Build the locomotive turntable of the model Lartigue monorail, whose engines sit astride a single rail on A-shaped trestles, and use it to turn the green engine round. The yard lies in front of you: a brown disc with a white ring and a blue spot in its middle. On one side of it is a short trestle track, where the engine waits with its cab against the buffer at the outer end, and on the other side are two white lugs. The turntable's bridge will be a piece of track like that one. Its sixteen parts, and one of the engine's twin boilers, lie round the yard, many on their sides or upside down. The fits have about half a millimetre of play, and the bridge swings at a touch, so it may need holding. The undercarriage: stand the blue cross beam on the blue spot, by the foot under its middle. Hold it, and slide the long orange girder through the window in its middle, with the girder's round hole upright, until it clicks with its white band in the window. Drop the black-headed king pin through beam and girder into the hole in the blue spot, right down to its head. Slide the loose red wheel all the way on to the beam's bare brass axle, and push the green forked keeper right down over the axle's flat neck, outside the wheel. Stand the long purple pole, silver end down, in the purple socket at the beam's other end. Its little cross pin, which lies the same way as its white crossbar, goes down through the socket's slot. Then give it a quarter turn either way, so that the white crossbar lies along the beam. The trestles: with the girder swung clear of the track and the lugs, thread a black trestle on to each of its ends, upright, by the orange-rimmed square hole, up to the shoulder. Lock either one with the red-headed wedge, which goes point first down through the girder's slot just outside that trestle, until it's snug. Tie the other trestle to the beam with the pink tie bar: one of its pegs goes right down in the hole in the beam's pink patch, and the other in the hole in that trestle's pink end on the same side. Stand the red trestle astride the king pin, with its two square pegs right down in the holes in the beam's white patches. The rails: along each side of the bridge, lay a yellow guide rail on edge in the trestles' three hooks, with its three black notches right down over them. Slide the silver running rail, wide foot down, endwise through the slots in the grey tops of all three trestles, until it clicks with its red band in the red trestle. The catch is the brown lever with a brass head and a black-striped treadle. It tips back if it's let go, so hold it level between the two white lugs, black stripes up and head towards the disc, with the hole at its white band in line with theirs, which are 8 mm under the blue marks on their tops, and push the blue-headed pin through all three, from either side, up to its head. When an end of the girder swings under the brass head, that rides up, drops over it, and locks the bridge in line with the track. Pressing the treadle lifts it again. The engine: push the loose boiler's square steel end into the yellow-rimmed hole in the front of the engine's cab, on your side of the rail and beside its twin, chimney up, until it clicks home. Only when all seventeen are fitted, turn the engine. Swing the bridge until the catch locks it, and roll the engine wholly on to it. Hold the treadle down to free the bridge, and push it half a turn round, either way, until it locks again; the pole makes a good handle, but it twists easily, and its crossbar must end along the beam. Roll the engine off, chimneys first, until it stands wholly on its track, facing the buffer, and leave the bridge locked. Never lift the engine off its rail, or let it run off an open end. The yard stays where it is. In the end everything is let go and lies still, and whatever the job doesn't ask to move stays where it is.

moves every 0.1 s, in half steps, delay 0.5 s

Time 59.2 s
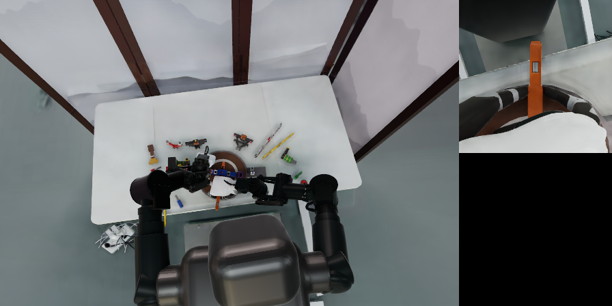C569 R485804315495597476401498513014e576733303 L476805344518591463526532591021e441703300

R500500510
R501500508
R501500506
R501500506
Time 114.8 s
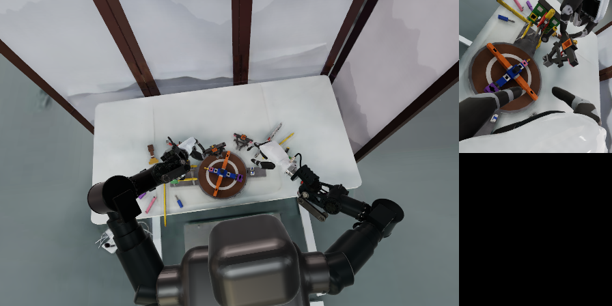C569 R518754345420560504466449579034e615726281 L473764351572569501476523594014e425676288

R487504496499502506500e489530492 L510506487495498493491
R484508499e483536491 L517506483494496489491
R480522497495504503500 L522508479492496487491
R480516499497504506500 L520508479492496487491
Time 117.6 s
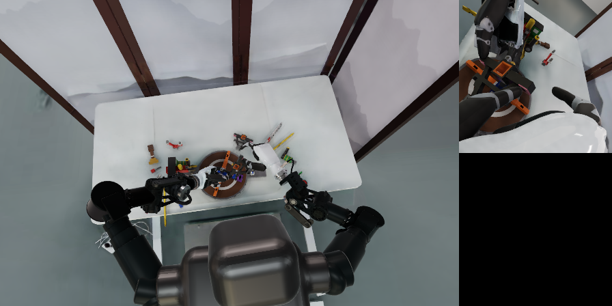C569 R511754346414549512482447582034e607742278 L500769330599502511490568573014e412698288

R500506498e497510493 L491494521491482466491
R501512496 L484498524494484475491
R501508496 L482496521497488481491
L487494516497490483491
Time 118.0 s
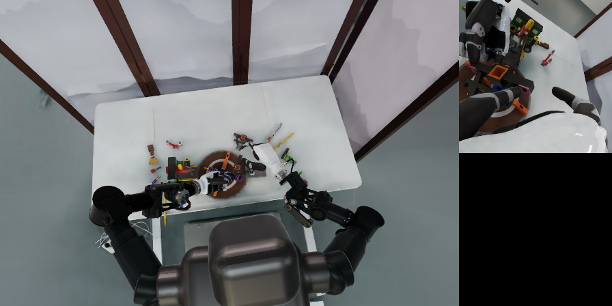C569 R510754346413548512482446582034e607742278 L503769329596480521501575566014e410707287

L488498512496492485491
L489500508498494489491
R502498502 L490500509499494492491
R502498502 L488498510499494494491
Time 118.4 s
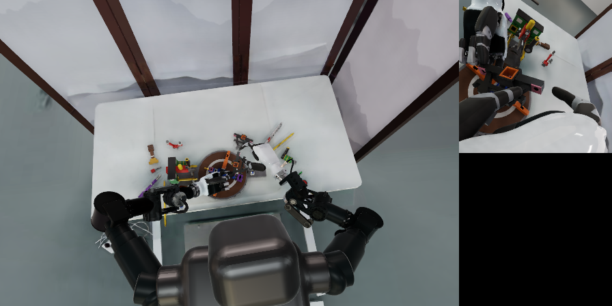C569 R510754345413549512481447582034e607743277 L501768331587463531511578562014e408715284

R502500502 L488498510499494494491
L490496509499496494491
L488496510499496494491
L488496510499494494491
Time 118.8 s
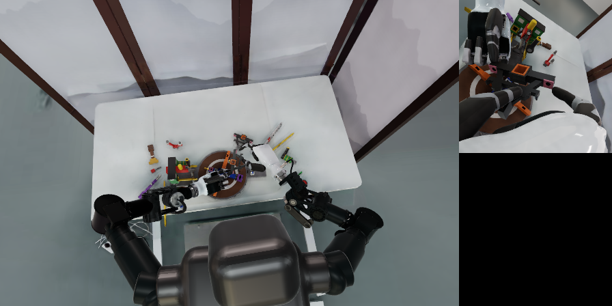C569 R510755345413549511481447583034e607743277 L500767333582456536515578560014e407717283

L488496510499494494490
L490496509499496496490
L488496510501496496490
L488494510501496494490e493510491
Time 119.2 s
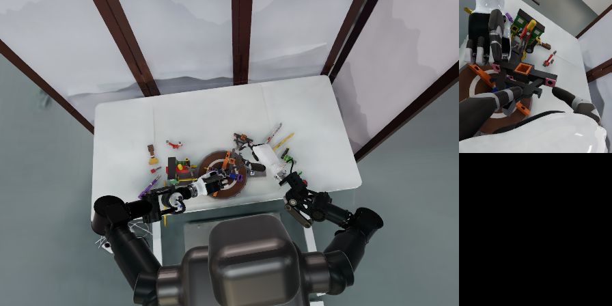C569 R510755345413549511481447583034e607743277 L498767334580453538517578560014e406719282

L488494510499494494490
L488496510499494494490
L490496509501496494490
L493496505
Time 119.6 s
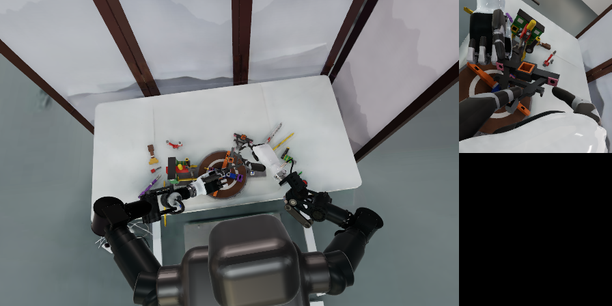C569 R510755345413549511481447583034e607743277 L497767335578452541518579559014e406719281

L498498502
hold
hold
hold
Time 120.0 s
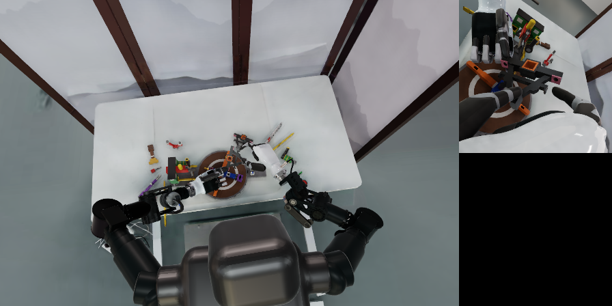C569 R510755345413549512481447583034e607743277 L495766337575449543519579559014e405720280

hold
hold
R506488501
R512478500
R510480502
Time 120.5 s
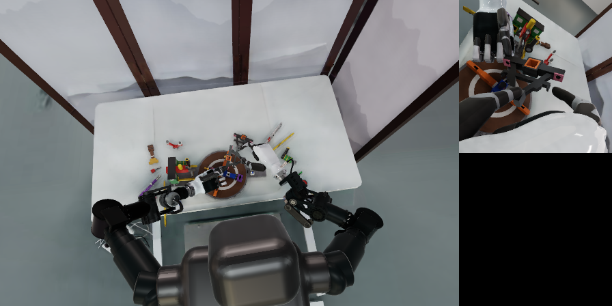C569 R510755345414549512481447583034e607743277 L495766337574449543520578559014e405721280

R510480502
R516478501
R522474502502502500500
R522478502
R522492500 L498502500497496493490
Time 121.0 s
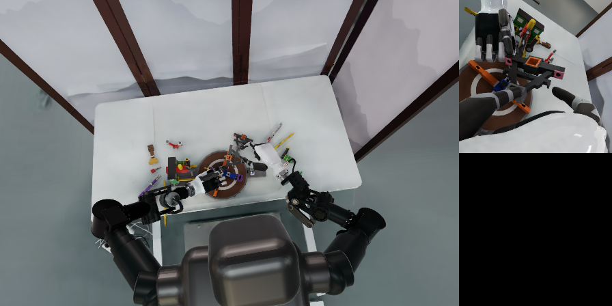C569 R512753345414549512481448583034e608742277 L495766337574448543520578560014e405721280

R523506498500500500500 L498502500498490488490
R525512498498502502500 L500502498498490486490
R524510502 L503502494496492485490
R514506502 L500500498496486477490
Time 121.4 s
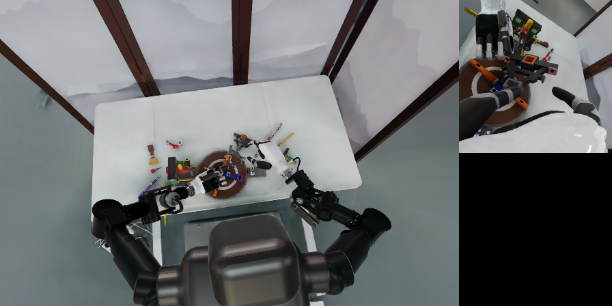C569 R516750346414549513482448583034e611739276 L495766337574448543520578560014e405721280

R504498501 L498500498497480471490
R500494500 L501506496495480471490
R498494500 L501506494495480469490
R488494500 L503504496497488481490
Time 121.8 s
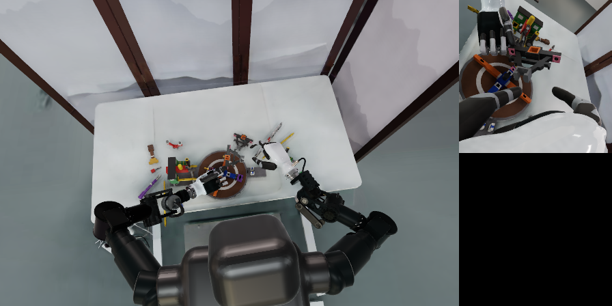C569 R520751345414550512482448584034e613737273 L494766337567443548523577560014e405725279

R480494499 L505506495
R474494498
R476494498504498503500
R478494496
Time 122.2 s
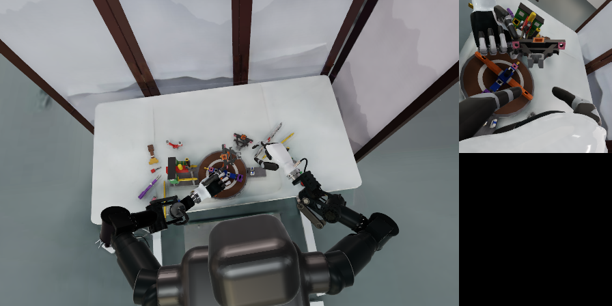C569 R522753346414550513483449584034e614737272 L494765338546432557529573562014e407732276

R480496499502498500500
R482494499
R486494500
R488498500
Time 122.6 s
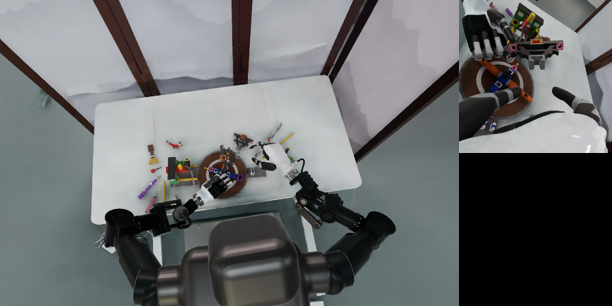C569 R519753346414550513483448584034e613739273 L494766337541431559531572562014e409736275

R488500500
R486498500
R488498500502498502500
R488498502
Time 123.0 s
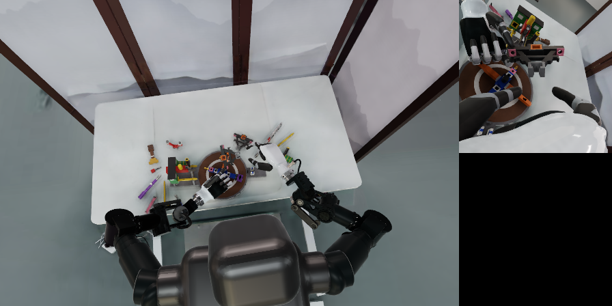C569 R516753345414550513482448583034e611740275 L494766337541431559531572562014e409736275

R490498500
R488496500
R488498500
R488498502 Le495506491
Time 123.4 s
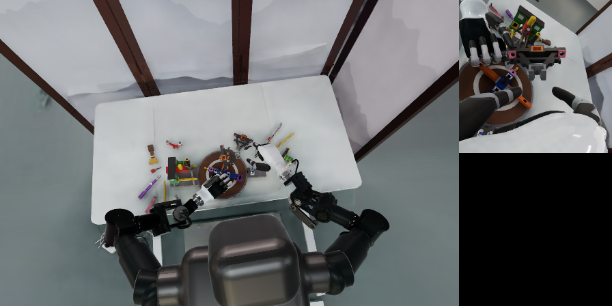C569 R514754345414550512482448583034e610741275 L494766337541431559531572562014e409736275

R489498502 Le495506491
R490496500 L498504498
R488496500
R488498500
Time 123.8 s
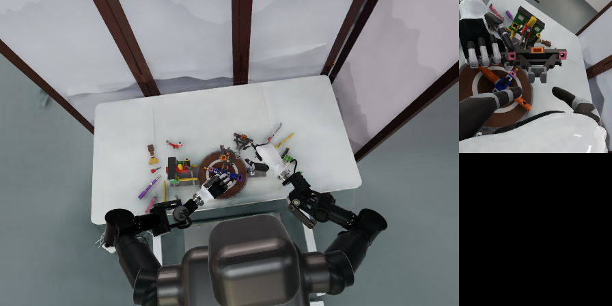C569 R513754345414550512482448583034e608742276 L494766337541431559531572562014e409736275

R492496501
R494496501
R496494501
R496494501
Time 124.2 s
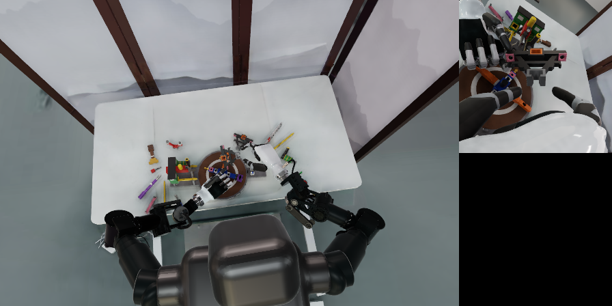C569 R512755345414550512482448583034e607742276 L494766337541431559531572562014e409737274

R496494499
R496496499
R498496500
hold
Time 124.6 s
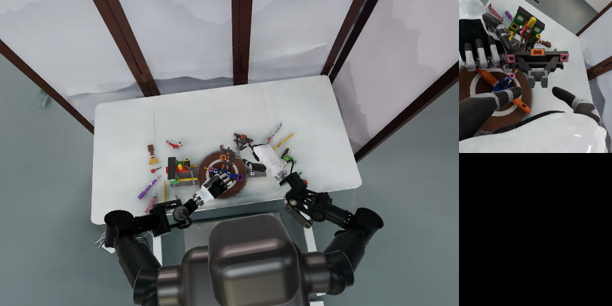C569 R511755345414549512482447583035e607743277 L494766337541431559531572562014e409737274

hold
R496500499
R494502501
R492504501
R494506501
R494506501502500500500
R494504501
R494504501
R496504501
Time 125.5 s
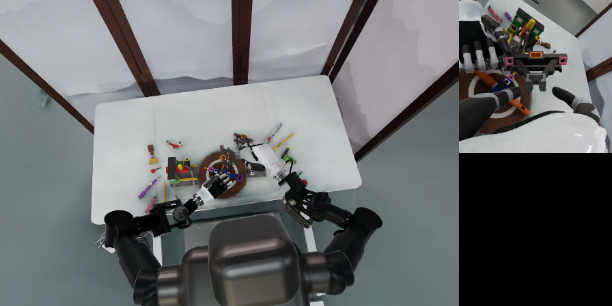C569 R509755345414549512482447583035e606743277 L494766337541431559531572562014e409737274

R496506501
R494506501
R494504501
R497504504502500500491
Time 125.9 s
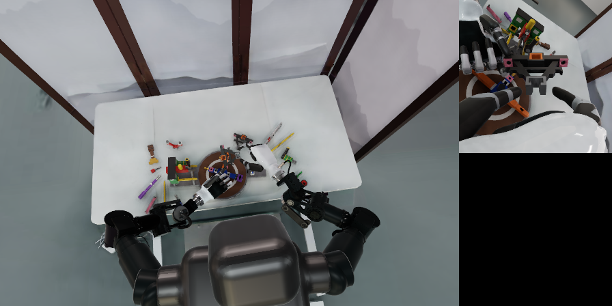C569 R508756345413549512482446582035e605744278 L494766337541431559531572562014e409737274

R499504504502500500491
R500504502500500500489
R498504502498500500492
R500504502498500500477
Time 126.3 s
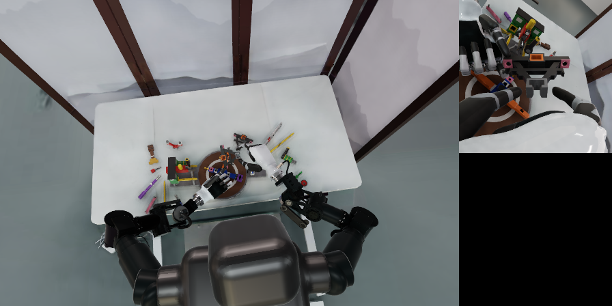C569 R507756345413549512481446582035e604745278 L494766337541431559531572562014e409737274

R500502500500500500480
R500502500500500498482
R500502500500500498482
R502502500500500500482
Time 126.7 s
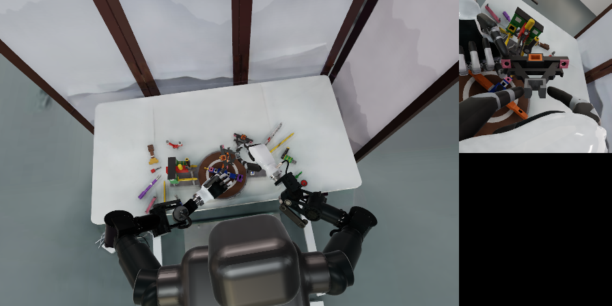C569 R506757346413548513482445582024e603745278 L494766337541431559531572562014e409737274

hold
hold
hold
hold
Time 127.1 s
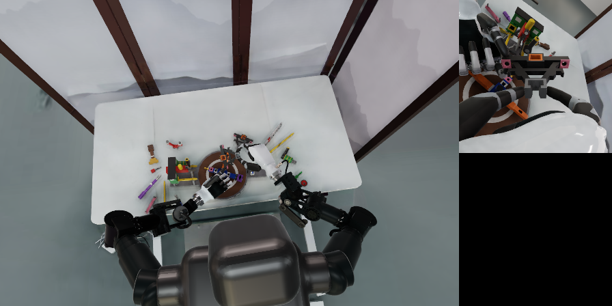C569 R506757346413548513481445582022e603745278 L494766337541431559531572562014e409737274

L500500500500500500514
L500500500500500500508
L498500498500500500518
L494500497500500500515
L494500497500500500508
hold
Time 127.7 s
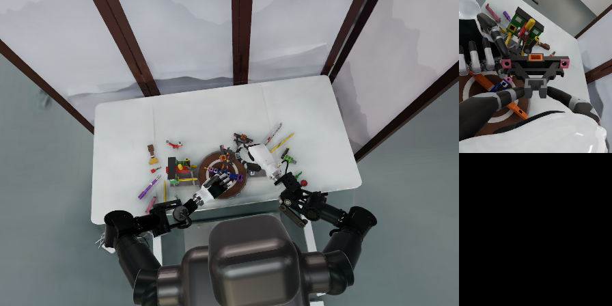C569 R506757346413548513481445582022e603745278 L494766337541431559531572562014e408737274

hold
hold
hold
hold
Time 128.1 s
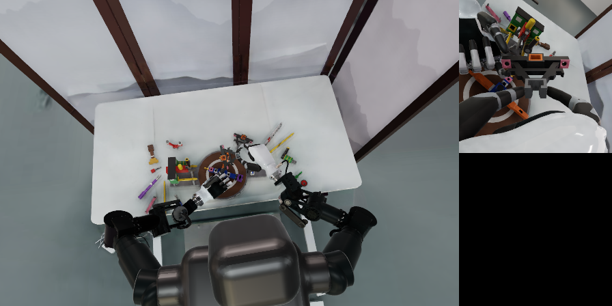C569 R506757346413548512481445582022e603745278 L493766337541431559531572562026e408737274

L492506501
L482510501
L473514502
L471516501
L471516501
L479512503502498502500
R498498502503498494490 L478508498505498509500
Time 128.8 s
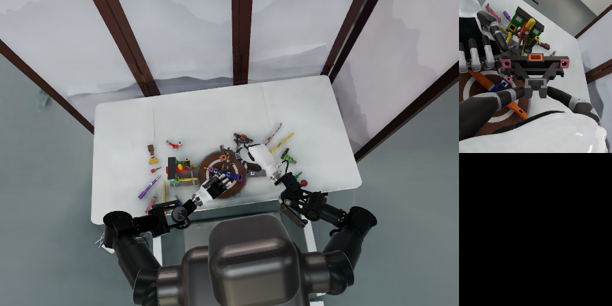C569 R506757346413548513481445582022e603745278 L492766336541430559532571562027e408736273

R497496504504494488490 L475504494506498513500
R497494506507492485490 L471502493508498513500
R499492506507494485490 L471502493508498513500
R499494506506496489490 L475502494506496511500
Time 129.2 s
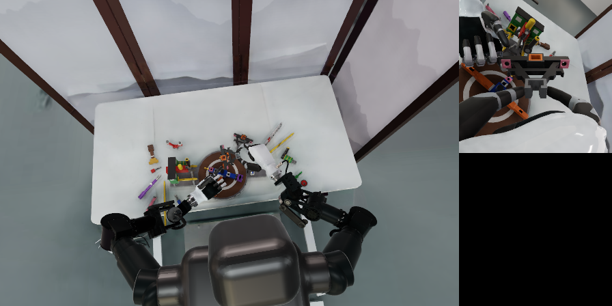C569 R506757346413548513481445582022e603745279 L487769336541430559532571562027e406736272

R496492513509490481490 L486500498503498505500
R494494521511486471490 L496500499
R495490532513488472490
R493494531512488476490
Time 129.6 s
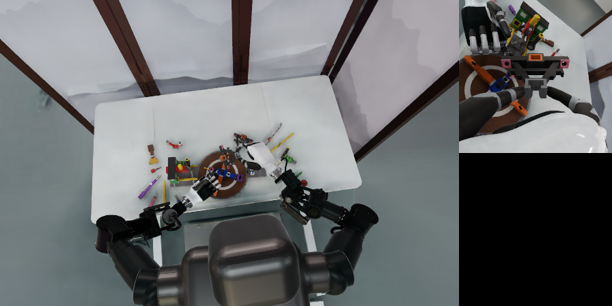C569 R506757347417555511474445580022e604743281 L483770335547431556525571566027e403734270

R494496525509490481490
R494500523509492483490
R492508523509490481490
R492508525509490481490
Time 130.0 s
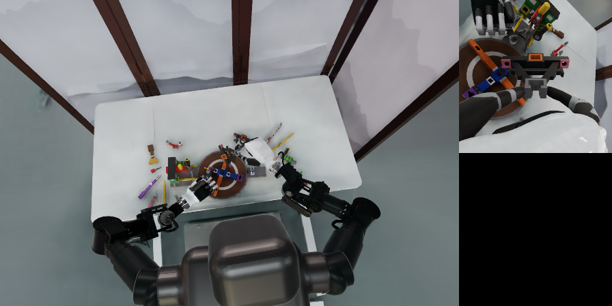C569 R506757350426566508460446574022e604738285 L480770334548432555522570568027e402733269

R493502517506492487490 Le497506491
R491504517506494489490 Le497506491
R491512519507492485490
R491514521507490483490
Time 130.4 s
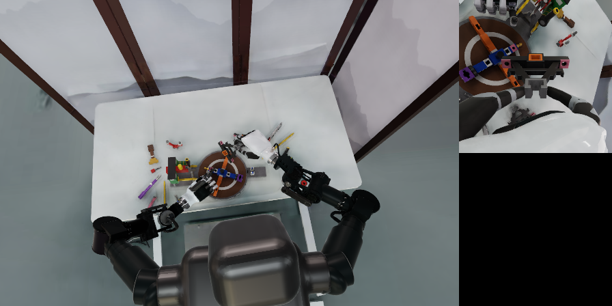C569 R505758355436576508448449568022e602733290 L480770334548432555522570568027e402733269

R491510521507492485490
R491512521506494487490
R489514518506492487490
R489516518507492485490
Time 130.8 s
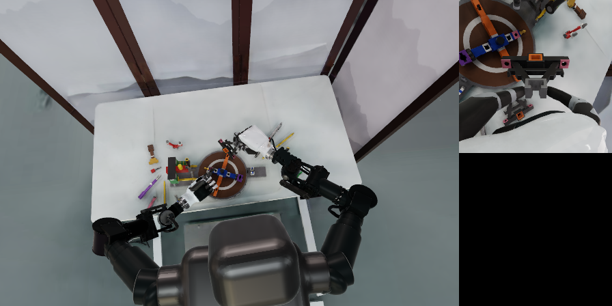C569 R505760359444582508439452563022e599731294 L480770334548432555522570568027e402734268

R491516519507492485490
R490510513506494491490
R492512513506494491490
R492518513504492487490
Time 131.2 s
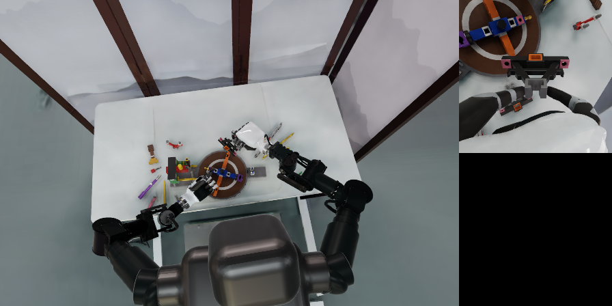C569 R504763364453588509431457558022e596729297 L480770334548432555522570568027e402734268

R491518517504494487490
R489518516506494487490
R490516513506492489490
R488516512506492489490
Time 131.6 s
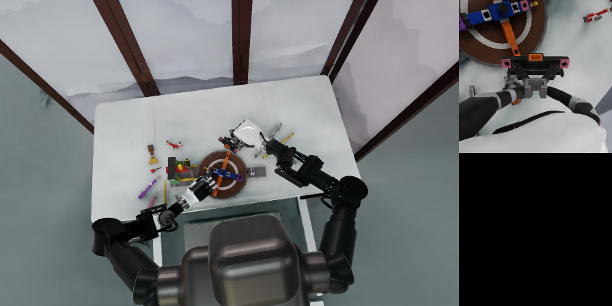C569 R504767367460591511425461553022e592727300 L480770334548432555522570568027e402734268

R490520513506494489490
R488520512506492489490
R488520512506492487490
R488518510504494488490
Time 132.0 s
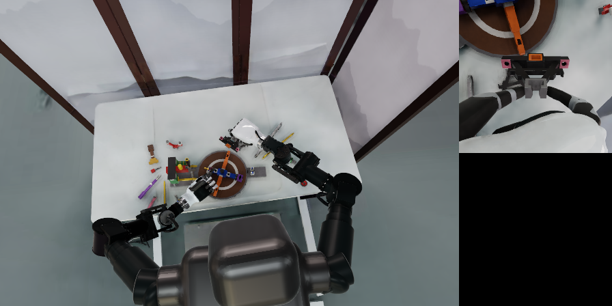C569 R503772371469594512419467549022e588726302 L480770334548432555522570568027e402734268

R489518508504494488490
R490520509506492487490
R487520506506492487490
R487518506506494489490
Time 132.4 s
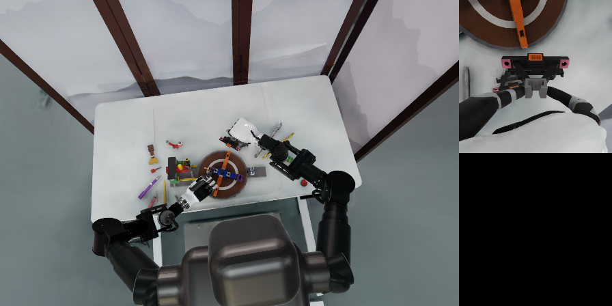C569 R503776374477596514414473544022e583726304 L480770334548432555522570568027e402734268

R487516506506494491490
R491510503503496492490
R490510498503494492490
R492514499504494490490
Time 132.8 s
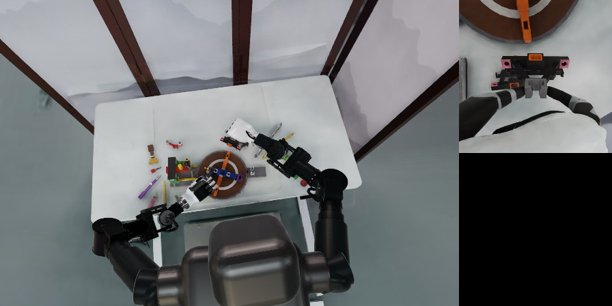C569 R502781376485598516410480539022e578726305 L480770334548432555522570568027e402734268

R490512498504494490490
R490510498504494490490
R490510498503496492490
R492510499503496492490
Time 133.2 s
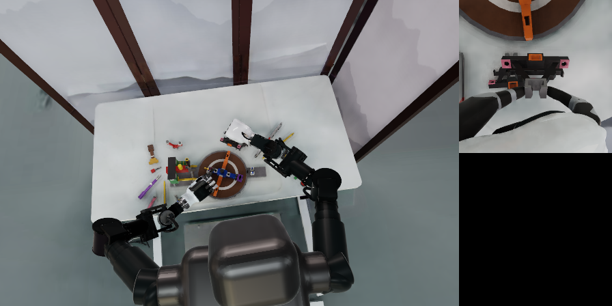C569 R501785377491598519408484536022e574726306 L480770334548432555522570568027e402734268

R492508499503496492490
R492506499503496494490
R494502497
R495500495503498496490
